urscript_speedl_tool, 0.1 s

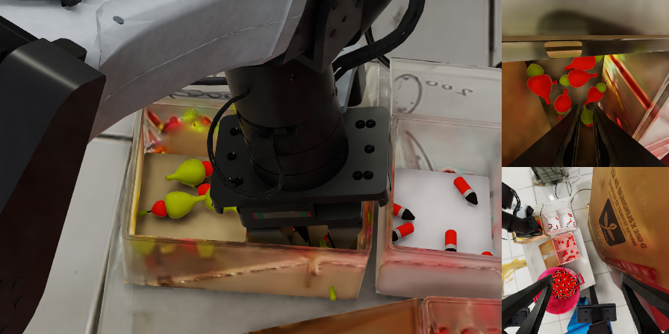R 253 397 213, 15 89 43, 95 -1 -31, 98. L 86 681 436, 25 97 -6, 96 -25 -8, 21. Camera 703, 5 81 58, 100 -6 0

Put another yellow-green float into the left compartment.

speedl(in_tool([0.000, 0.000, 0.000, 0.00, 0.00, 0.00]), a=5) # right
rq_move(0) # right
speedl(in_tool([0.000, 0.000, 0.000, 0.03, 0.00, -0.02]), a=5) # left
rq_move(218) # left
